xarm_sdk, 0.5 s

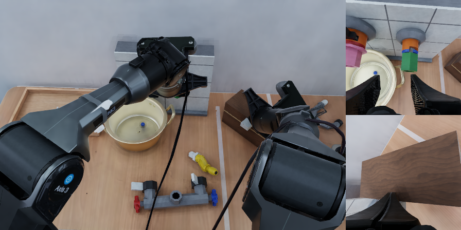R 374 -218 97, 67 11 -74, -56 -57 -60, 0. L 373 1 188, 54 2 -84, 8 -100 3, 42. Camera -133 -41 702, 64 4 -77, 6 -100 0
right.set_servo_cartesian([374.2, -217.9, 96.7, -140.9, -18.6, -59.1])
right.set_gripper_position(0)
left.set_servo_cartesian([372.9, 0.6, 188.2, 178.0, -32.7, 5.5])
left.set_gripper_position(387)

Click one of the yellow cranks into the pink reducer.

right.set_servo_cartesian([328.4, -180.3, 104.2, -154.9, -20.6, -30.2])
right.set_gripper_position(102)
left.set_servo_cartesian([328.6, 142.3, 209.7, 170.8, -39.6, 36.5])
left.set_gripper_position(394)
